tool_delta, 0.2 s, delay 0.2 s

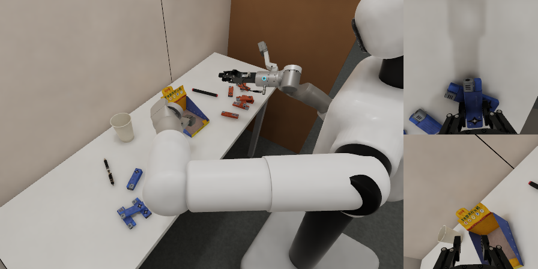R 81 521 787, -88 24 41, 42 78 46, 31. L -101 725 492, 0 100 0, 94 0 -35, 25. Camera 750, -1 74 67, 100 1 0

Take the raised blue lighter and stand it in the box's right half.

R482486500501500500499 L500500500500500500475
